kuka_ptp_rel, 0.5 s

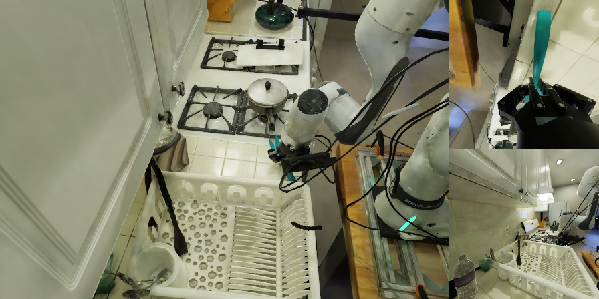R joints -22 5 -2 -160 -68 167 114, 345 -123 36, 6 -24 -97, 94 33 -2, 14. Camera 447 557 852, 9 -65 -75, -99 -14 0

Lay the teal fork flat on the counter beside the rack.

PTP_REL {A1 0.18, A2 2.16, A3 -0.52, A4 1.27, A5 -4.17, A6 0.51, A7 3.99}
GRIP(0.4)
